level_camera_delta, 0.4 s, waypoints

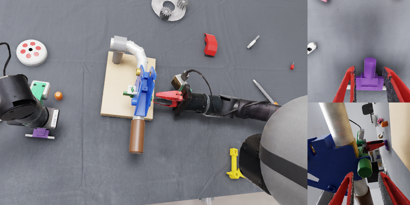R 164 610 231, -100 -7 -1, -6 97 -23, 26. L -155 670 158, 0 100 6, 100 0 -5, 30. Camera 700, 22 92 33, 97 -24 0

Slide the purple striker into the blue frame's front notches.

R500500500500500500499 L500513500500501499502
